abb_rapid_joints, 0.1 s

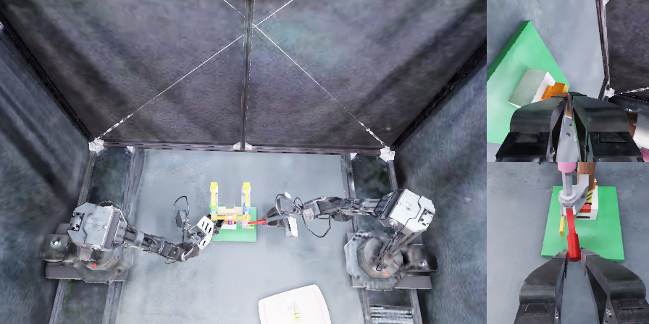R joints -36 7 53 -63 -42 34, 112 -82 79, -13 85 -51, 99 13 -4, 11. L joints -5 15 46 104 49 122, 119 63 73, 68 -55 -47, 37 -29 88, 0. Camera -214 17 1256, 43 -1 -90, 2 -100 3
T_ROB_R: MoveAbsJ [-35.5,6.9,53.3,-63.1,-42.4,33.6], vmax, fine, tool0;
T_ROB_R: g_MoveTo 10.7;
T_ROB_L: MoveAbsJ [-5.2,14.8,45.8,104.4,48.9,122.2], vmax, fine, tool0;
T_ROB_L: g_MoveTo 0.0;

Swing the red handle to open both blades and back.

T_ROB_R: MoveAbsJ [-33.4,5.5,55.0,-57.8,-40.6,31.0], vmax, fine, tool0;
T_ROB_R: g_MoveTo 5.7;
T_ROB_L: MoveAbsJ [-5.3,15.2,46.3,104.3,48.0,122.5], vmax, fine, tool0;
